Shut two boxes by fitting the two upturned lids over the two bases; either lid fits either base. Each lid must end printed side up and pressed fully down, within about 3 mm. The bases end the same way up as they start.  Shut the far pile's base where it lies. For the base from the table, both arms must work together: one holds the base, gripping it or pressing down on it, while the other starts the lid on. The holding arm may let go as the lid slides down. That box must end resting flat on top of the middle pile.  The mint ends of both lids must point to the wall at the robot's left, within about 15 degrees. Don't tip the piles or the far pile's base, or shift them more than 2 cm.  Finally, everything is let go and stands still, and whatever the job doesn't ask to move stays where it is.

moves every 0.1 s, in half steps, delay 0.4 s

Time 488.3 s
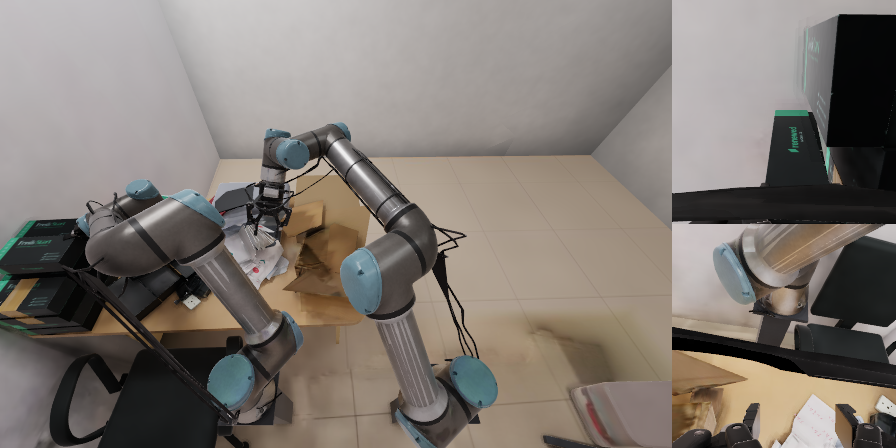C550 R440671379482581444403476496060 L279677375408500460500600500047

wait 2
L497508502
L494518506
L493526507
L493530507498500501490
L493530507
L494524506
L496524505
L496522505
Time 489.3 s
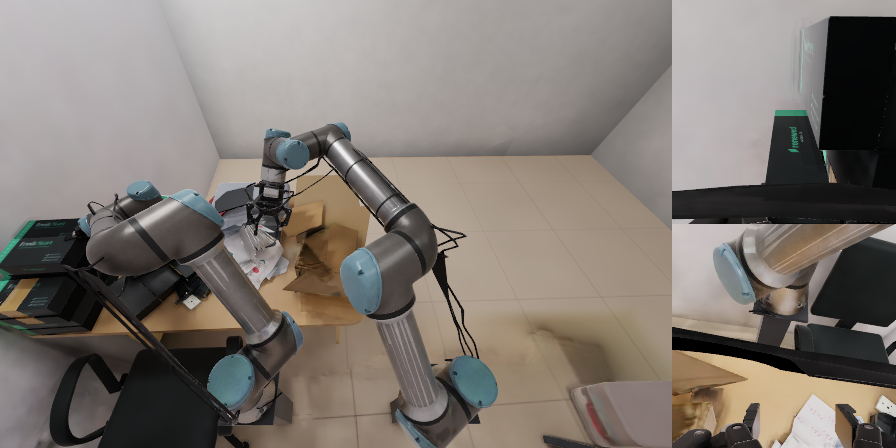C550 R440671379482581444403476496060 L279679375409500460500600500047

L497522507
L497522507
L497520507
L497518507
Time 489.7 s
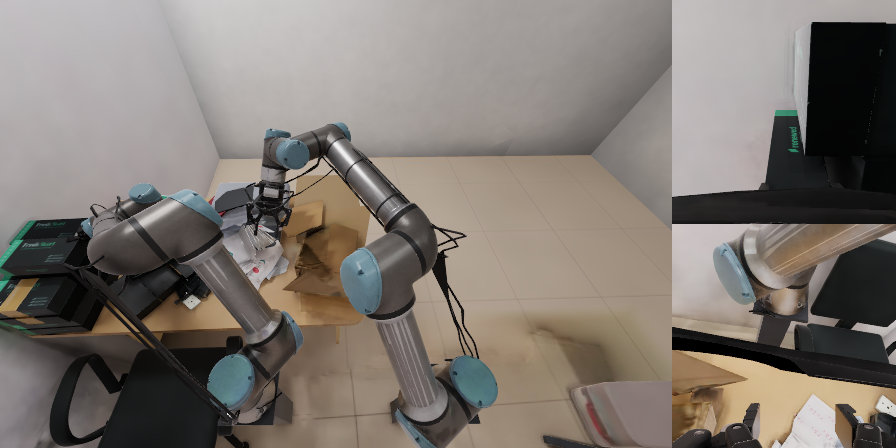C550 R440671379482581444403476496060 L278681376409500460500600500047

L497516507
L498512504
L499510503
L499508503
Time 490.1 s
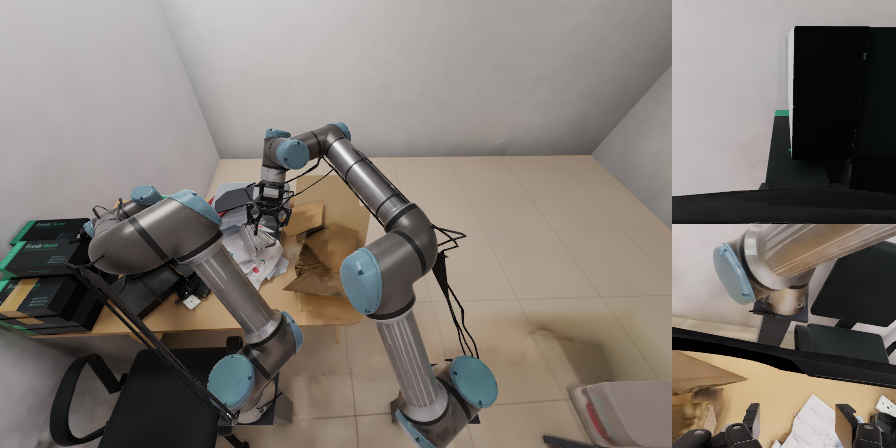C550 R440671379482581444403476496060 L277684377409500460500600500047

L499508503
L499510503
L499510503
L501510502
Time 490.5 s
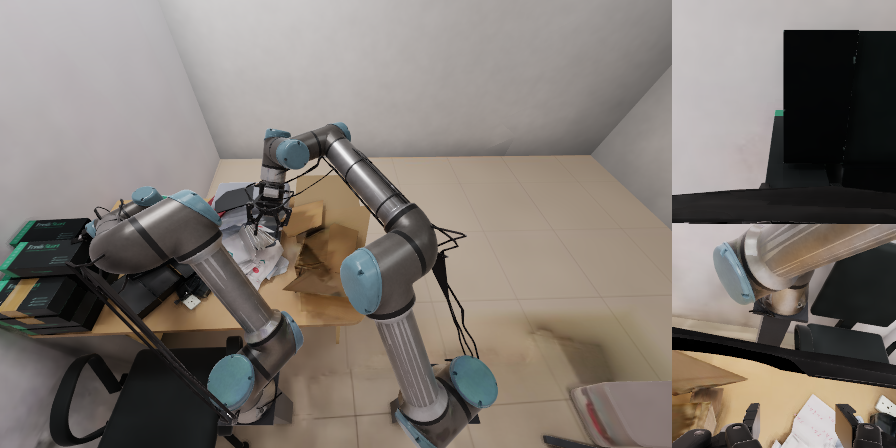C550 R440671379482581444403476496060 L277686377409500460500600500047

L501508502
L501508502
L501508502
L501508502
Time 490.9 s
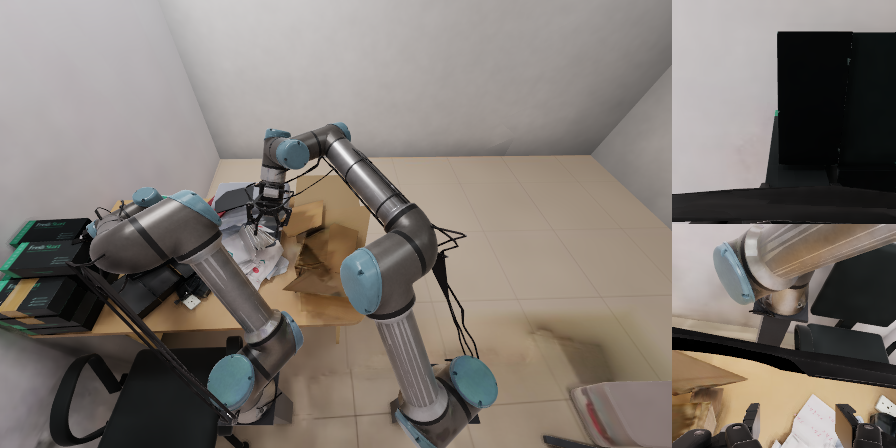C550 R440671379482581444403476496060 L277687377409500459500600500047

L503510501
L502510499
L502510499
L502510499
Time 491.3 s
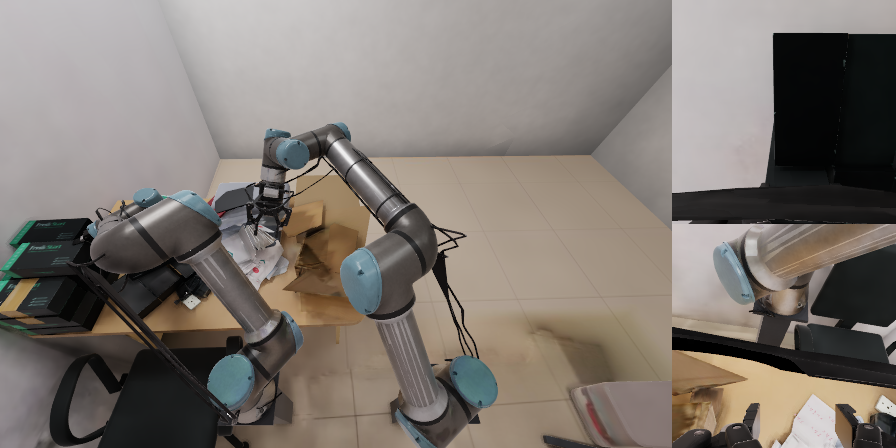C550 R440671379482581444403476496060 L277688378409500459500600500047

L502508499
L502506499
L502506499
L502504499
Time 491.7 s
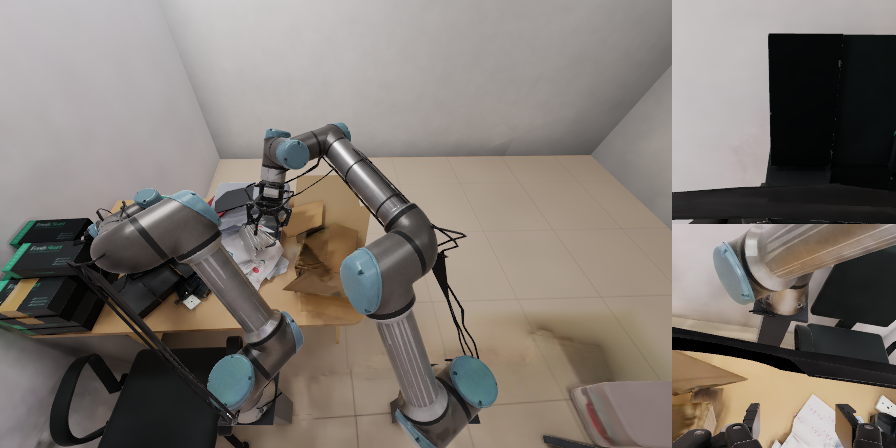C550 R440671379482581444403476496060 L277688378409499459500600500047

hold
hold
hold
L500502500497500499519
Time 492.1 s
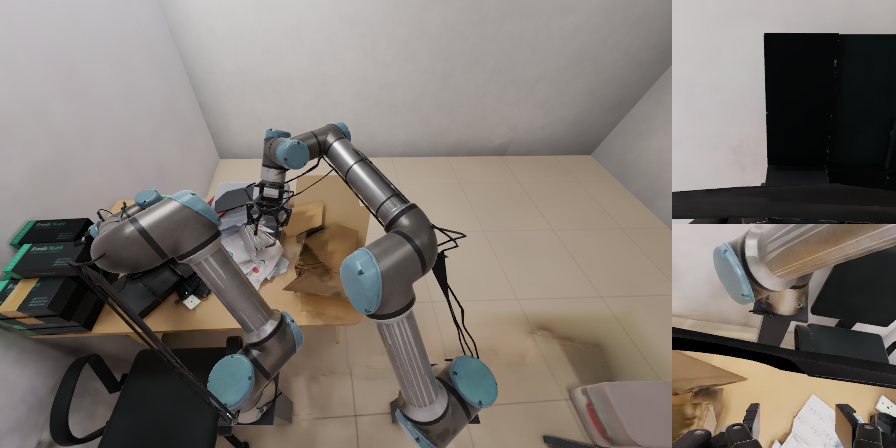C550 R440671379482581444403476496060 L277689378409499459500600500047

L500500500497500499519
L500500500499500498519
L500500500500500500519
L500500500500500500517
hold
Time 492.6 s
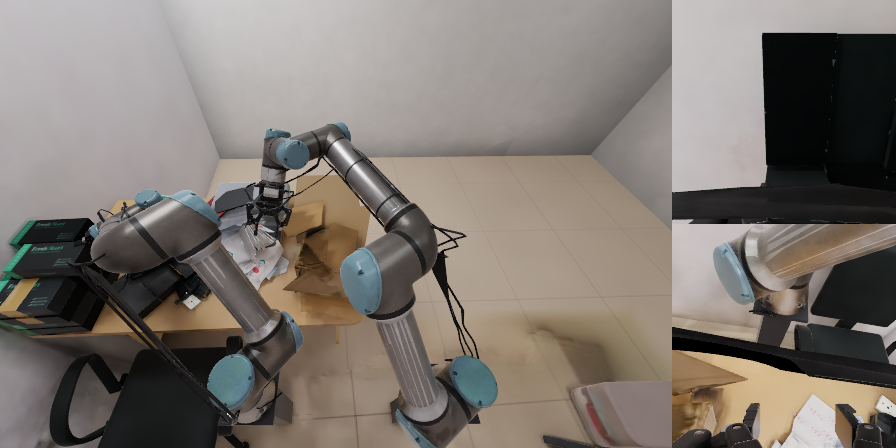C550 R440671379482581444403476496060 L277689378409500460500600500047

hold
hold
hold
hold
